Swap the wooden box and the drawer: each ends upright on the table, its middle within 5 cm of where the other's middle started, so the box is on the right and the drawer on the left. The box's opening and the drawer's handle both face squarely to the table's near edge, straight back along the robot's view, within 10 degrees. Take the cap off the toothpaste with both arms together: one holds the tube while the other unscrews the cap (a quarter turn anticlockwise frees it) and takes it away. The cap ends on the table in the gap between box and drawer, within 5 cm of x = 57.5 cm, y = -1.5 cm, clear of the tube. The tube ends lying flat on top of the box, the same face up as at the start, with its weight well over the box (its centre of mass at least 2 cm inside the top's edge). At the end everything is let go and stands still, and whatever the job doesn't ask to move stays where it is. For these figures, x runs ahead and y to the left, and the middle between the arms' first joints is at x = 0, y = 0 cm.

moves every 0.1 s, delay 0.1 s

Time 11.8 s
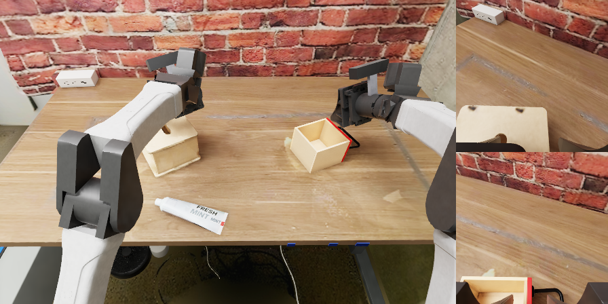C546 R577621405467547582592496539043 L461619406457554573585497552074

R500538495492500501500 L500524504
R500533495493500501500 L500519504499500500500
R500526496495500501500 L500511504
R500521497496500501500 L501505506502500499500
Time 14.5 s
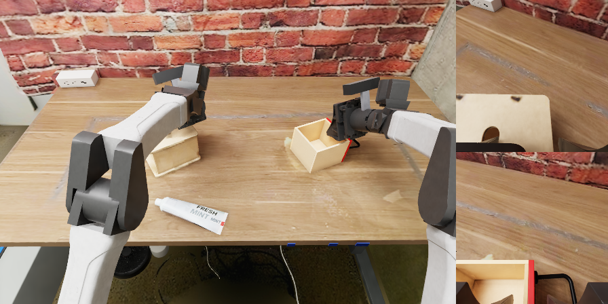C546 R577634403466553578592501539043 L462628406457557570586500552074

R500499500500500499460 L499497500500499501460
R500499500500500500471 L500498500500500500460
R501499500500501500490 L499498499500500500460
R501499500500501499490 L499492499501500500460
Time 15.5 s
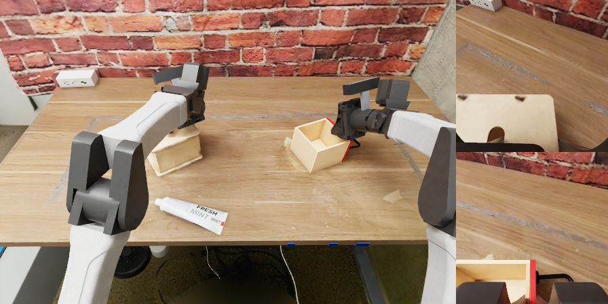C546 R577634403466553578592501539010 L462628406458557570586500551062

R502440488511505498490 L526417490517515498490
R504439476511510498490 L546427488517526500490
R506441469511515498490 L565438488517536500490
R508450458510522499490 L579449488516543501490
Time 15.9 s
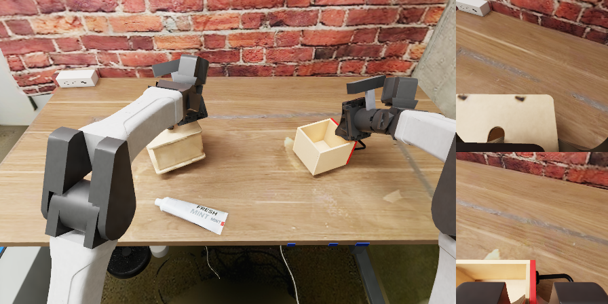C546 R578628395471554579594500535010 L468620400469557576592498539062

R509458452509526500490 L584453489516547501490
R509463446509530501490 L584452489517548501490
R511463445509532501490 L582447488518548500490
R513462443510534501490 L581442487519548499490
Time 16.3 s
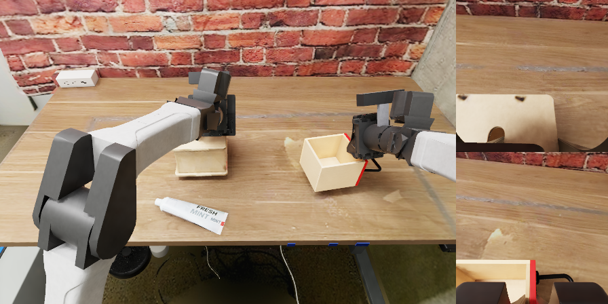C546 R578625370492559580599499510010 L495625392510560579599498489062

R515462441511535501490 L581439486519548498490
R515466443510535501490 L582440485519548497490
R514472445508533502490 L583442485519549497490
R513480458506527502490 L582446487518548497490
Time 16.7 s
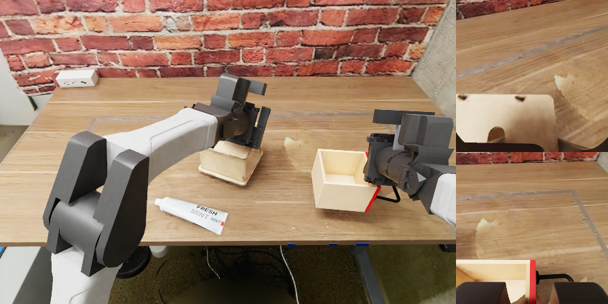C546 R580619352514556581599498485010 L515622385541558570587497452062

R511487467504522502490 L580460485516547499490
R509492481503515502490 L565484483510540501490
R506494490503510501490 L551503482505534503490
R503492497504507501490 L531514486502523504490
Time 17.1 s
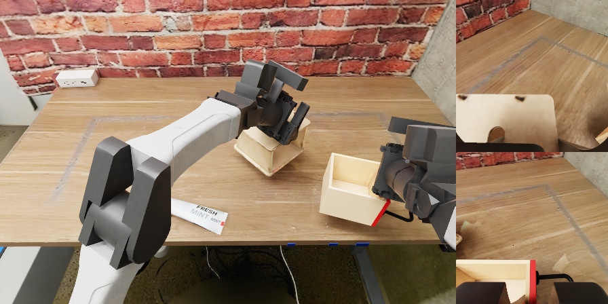C546 R582617342528556578595498468010 L538615382569551552560500420062

R502490500505505501490 L517517493501515504490
R501488501505504501490 L507510498503508502490
R501488502506503501490 L506500503505506500490
R500489502505502501490 L506493505506504498490
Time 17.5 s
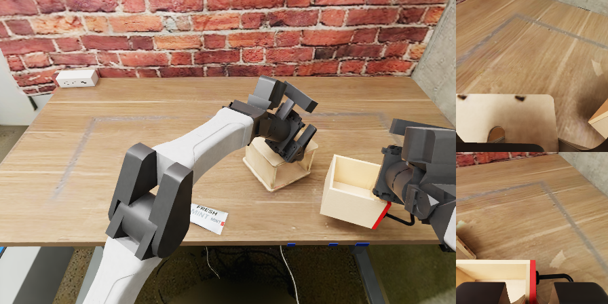C546 R583617341530557577593498464010 L543627378571559538549497413062

R500491502504501500490 L506499505505504499490
R500495502503501500490 L506503505504503499490
R500497503 L506507505503503499490
R500498503 L506508504502502499490
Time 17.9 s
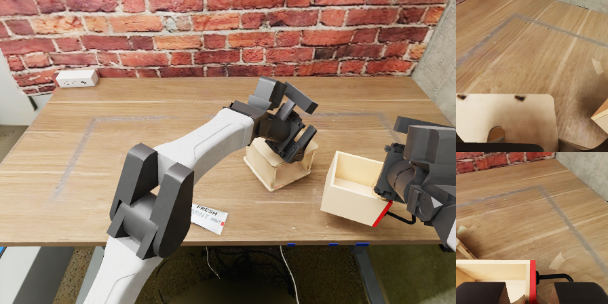C546 R583615341531555578593499463010 L543628378572559538547499412062

R500498503 L505509503
R500498503 L505503503502502499514
R500498503 L505497503503502498514
R500498502 L505497502503502498513
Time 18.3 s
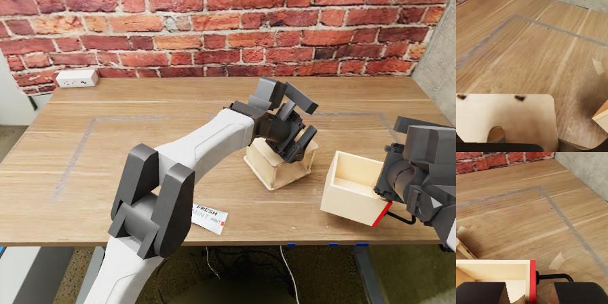C546 R583615341532554578593500462010 L543628378572558538547499412067

R500498502 L503498503503501499500
L502494503503501499500
L502488503504501498500
L502474502506501497500
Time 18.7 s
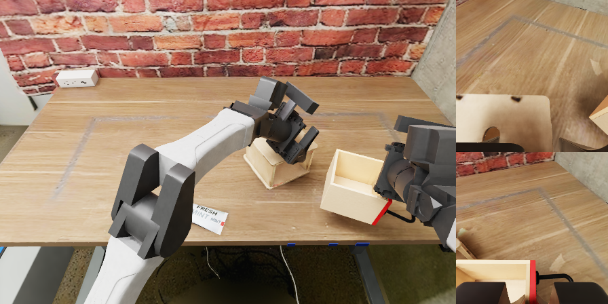C546 R583615342532553578593500462010 L544628378573558537546499411075

L502459502509501495500
L501443501511501494500
L500427500513501492500
L494418492513501493500
L488416484511501494500
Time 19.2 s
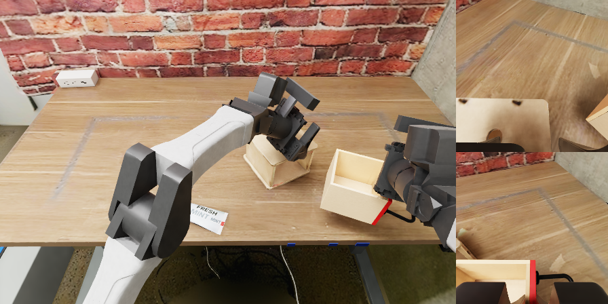C546 R583615342532553578593500462010 L544622378574555539546501411075

L476431468504501498500
L466452455497501503500
L467476454493501505500
L470491461491501506500
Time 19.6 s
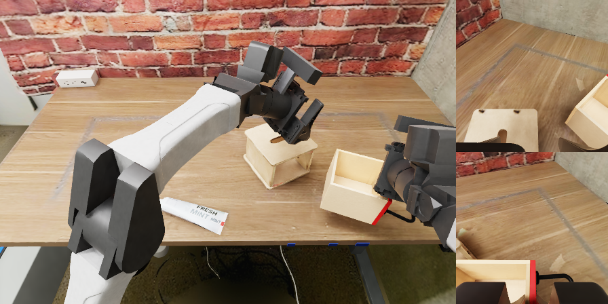C546 R583615342532553578593500462010 L539602371576550542546504411075

L479500474493501505500
L484502483495501504500
L487500488497501503500
L489496490
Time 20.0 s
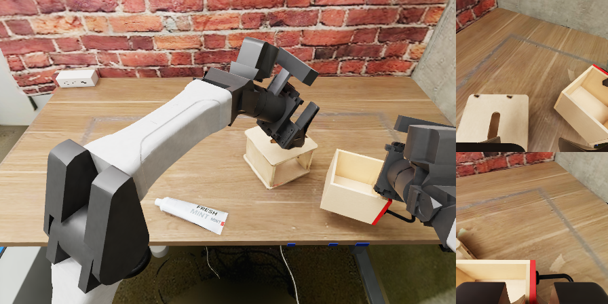C546 R583615342532553578593500462010 L535602365574555538546500411075

L490494491
L491493492
L492492493
L495491495
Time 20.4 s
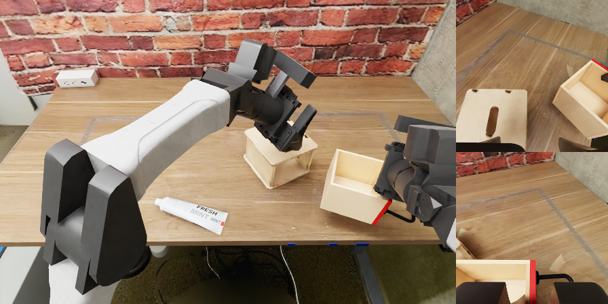C546 R583615342532553578593500462010 L533603364573557537545499411075

L498493497
hold
L501503500
L501505500
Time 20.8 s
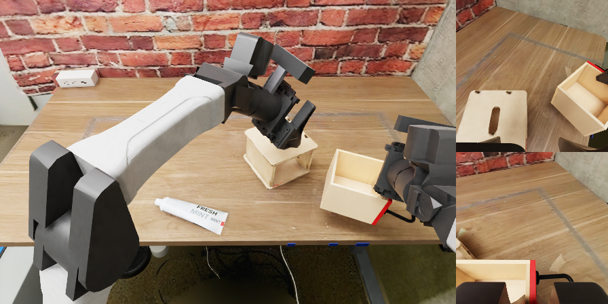C546 R583615342532553578593500462010 L532599363574556537545500411075

L501504500
L501504501
L501503501
L501503501
L501503501
L501503501
L501503501
R494494497 L494503500500497500500
R489488495 L487503499499494500500
R475471487 L467501498499487500500
R466455481501502502490 L450487501501479498500
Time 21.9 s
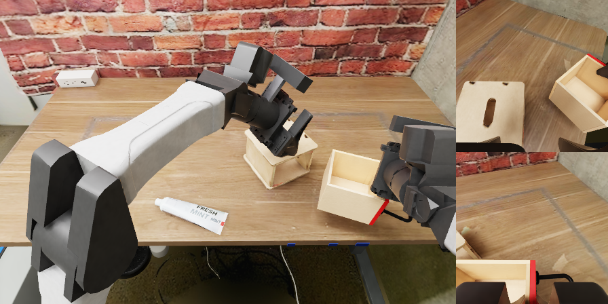C546 R580614341530554579594499465010 L530606360572561534546497411075

R457439476502503503490 L432475504504471496500
R455434472502506503490 L423467508506466495500
R453448473499508503490 L420470509507464496493
R453465476496509502490 L420476508505463497493
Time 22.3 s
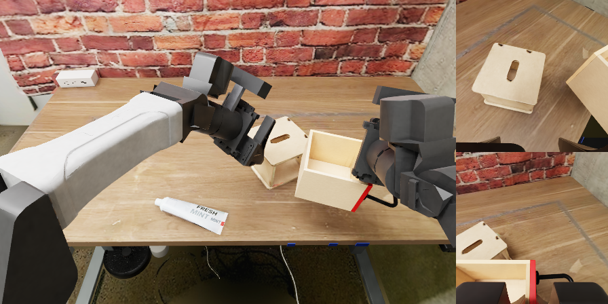C546 R562594338524549584596503471010 L508606356561564547565493425072

R450489489494511501490 L419483506503462497490
R446507502493511500490 L418487504502462498493
R441516513494511499490 L416488502502462498487
R439514518497511500490 L415488500501463499500
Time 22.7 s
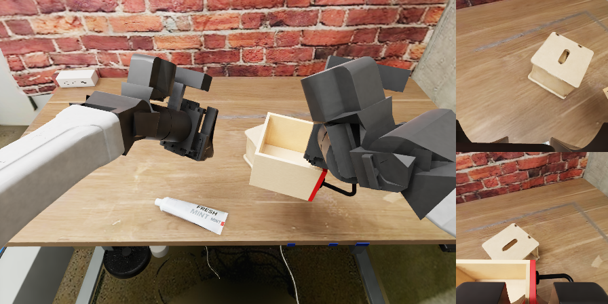C546 R538586337522551583596506471010 L482604354541565564588492452054

R442511524501511501490 L414489497500463499490
R445510527503510502490 L413492494499463500500
R456520531503510501490 L414497489496463500494
R462529535502509500490 L414500485495464500500
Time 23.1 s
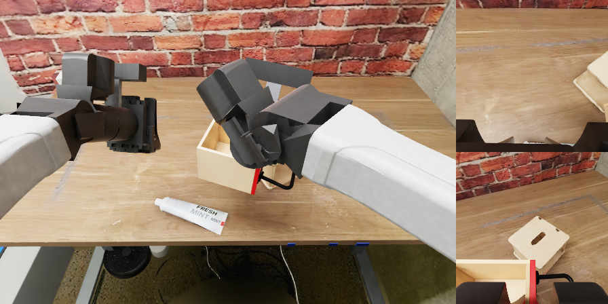C546 R514591346524552582595507468010 L455601355516565575599491487042

R468539539501507499490 L419500485495466500500
R469542543502506500490 L425499484495468500500
R466542546504505502490 L444497487497475500500
R464539550506505504490 L460494492498481500500
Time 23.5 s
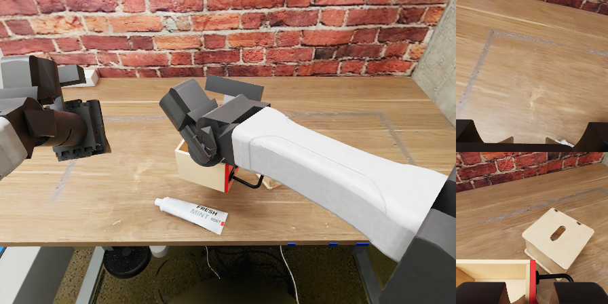C546 R502606356528554580594502465010 L429602351492569572598491520041

R465537548506504504490 L478491497500488500500
R469537545506504503490 L488490501501492501500
R480535534504504501490 L492490503502495501500
R489534525502504499490 L493490504502495501500
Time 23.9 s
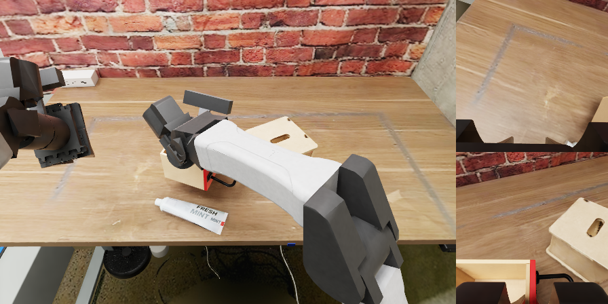C546 R490621368527553580594504465010 L423603348485571569595491529041

R499529515500504498490 L493490504502496501500
R503524511500504497490 L493490504502496501500
R505520509500504497490 L494491504502496501500
R505518509500504498490 L496496503501497501500
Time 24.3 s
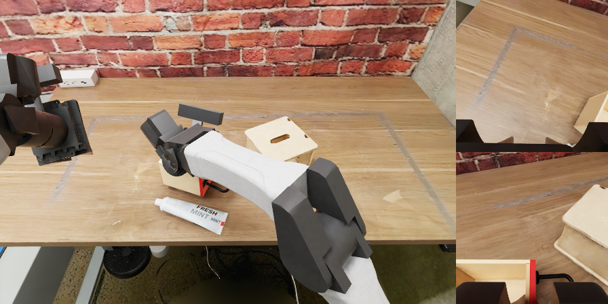C546 R488631371529554579594501465010 L422601349484570569595491531041

R506518508500504497490 L498501501
R507518507500504497490 L499503501
R507515507500504497490 L500503501
R508517505499504497490 L501502501
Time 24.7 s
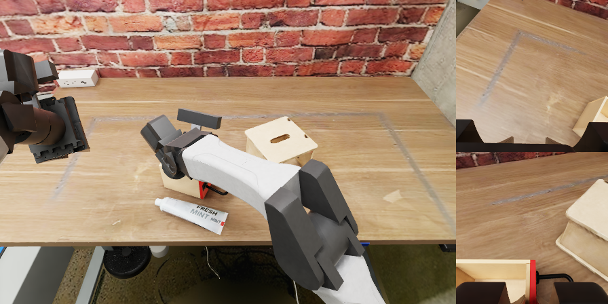C546 R487634371530555578594500465010 L421600349481569569594492533041

R508507505500503498524
R508498504501503499524
R509498504501503499522
R509498504501503499500
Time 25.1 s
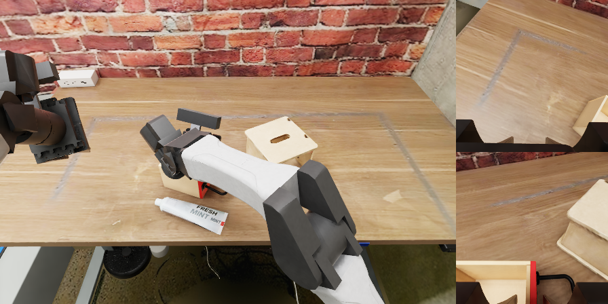C546 R487634372530554579593500464034 L421600349481570569594492533041

R509494503501503500500
R509489502502503500500
R510474502504503502500
R510459502506503504500
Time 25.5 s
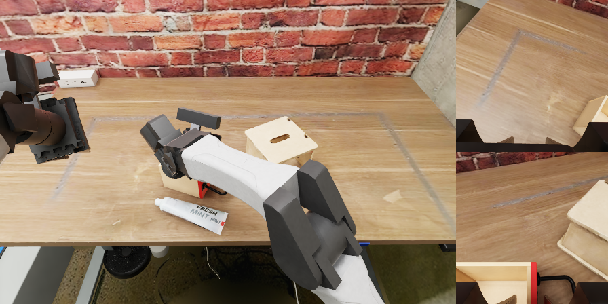C546 R487633373530553579593501464034 L421600349481570569594492533041

R511443501508502507500 L507502502500497499500
R512436500509502508500 L515503505501493498500
R520441499508500506500 L534508510501484497500
R527452499507497503500 L550511515501476495500
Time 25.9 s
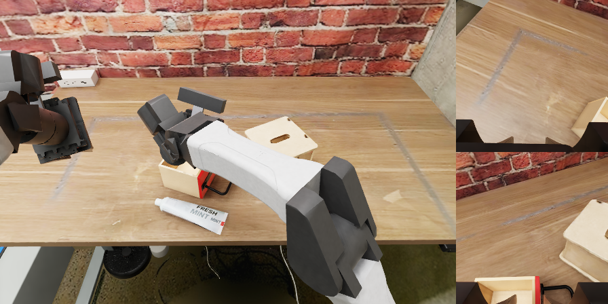C546 R486616373525548584593513465034 L424601350479570568593491537041

R542466498505492498500 L562515519502467494500
R550472499504487495500 L563516520502460493500
R555475500505482495500 L558515518503456493500
R555472501507478495500 L553514515503454493500
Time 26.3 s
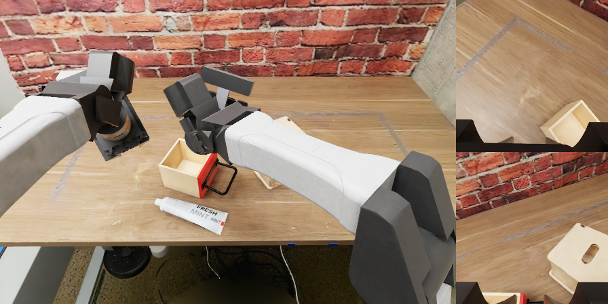C546 R499604371520542588594516471034 L448606357469572562581487557041

R556483501509474495500 L543514510503457494500
R555495500510471495500 L537514505502460496500
R557511499510468494506 L525518498499468498500
R557520499510466492506 L517522495496474500500
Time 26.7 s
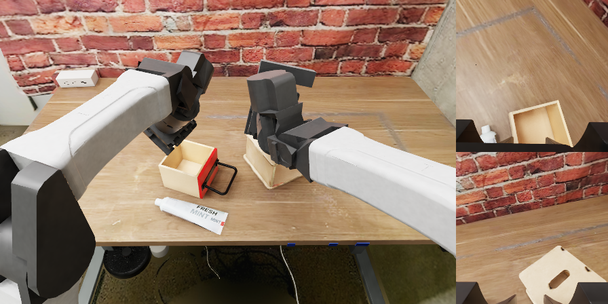C546 R523598370505535594598515489035 L468610365453573550555480581041

R552525498511465492507 L505528490493482503500
R547526496511465493500 L498530490492488504500
R535532494511466494500 L496526490493494504500
R528537493510468495500 L498519493495497504500
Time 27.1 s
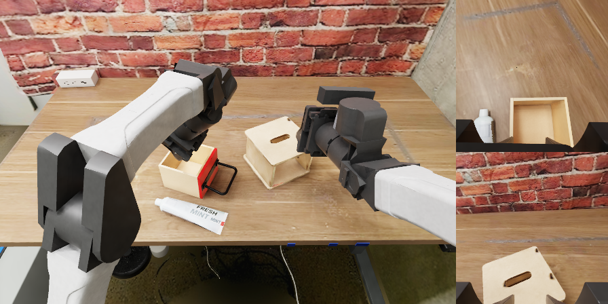C546 R550609370482527595598509516040 L471619365444575535539486591041

R522545492510470495500 L499510496497499502500
R521557493507472495500 L500507497
R518563493504475496500 L501505498
R513559494504478497500 L501504498
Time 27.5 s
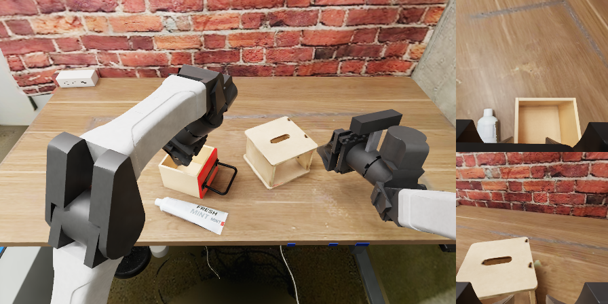C546 R560620370466520592594504534040 L470620364443575534538488592041

R501548498504482498500 L501504499
R492542502504486498500 L501504499
R488537505502490499500 L501504499
R488535508501494500500 L501503499
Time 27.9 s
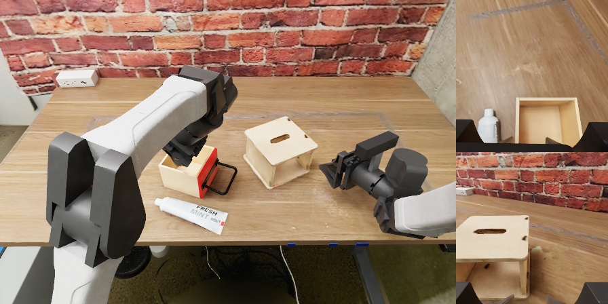C546 R563635371454518587589501546040 L470621364443575533538489592041

R489526508501496500500 L501501499
R491518508501497500500
R495510505
R499508503
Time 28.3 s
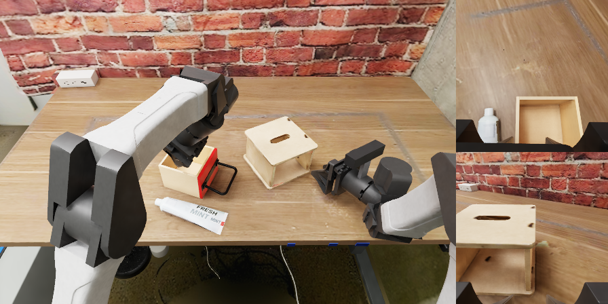C546 R560641373451517586587500549040 L471621364443575533539489592041

R500510501
R499513500496499500500
R499514499496499501500
R499515499496499501500
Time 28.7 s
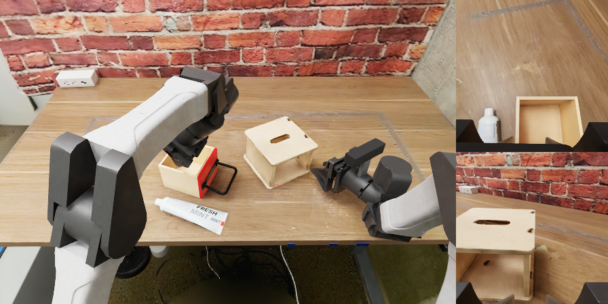C546 R560640374451515586587498549040 L471621364443575533539489592041

R499515497495499501500
R499510497496499500500
R499504498
R499504498
